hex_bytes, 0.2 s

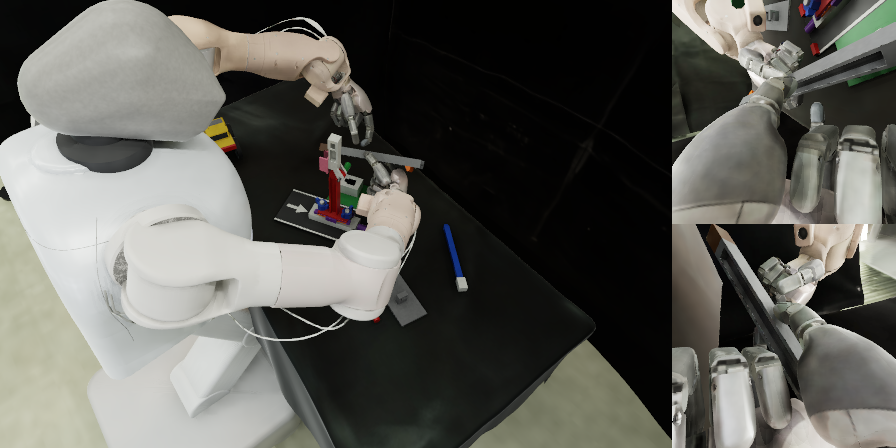R 79 808 844, -63 -12 77, -47 -73 -50, 20, tips -44 -82 197, -41 -110 196, -22 -78 97, -3 -80 91, 16 -85 80. L 53 797 883, 2 60 -80, 45 70 55, 31, tips -44 77 196, -43 117 196, -25 78 97, -3 80 93, 15 86 83. Camera 950, -1 79 61, 100 1 0

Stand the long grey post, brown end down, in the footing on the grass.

800800800800800800F358008008008008008008008008008008008008008008008008007B0800800800A69800800800800800800800800800800800800800800800
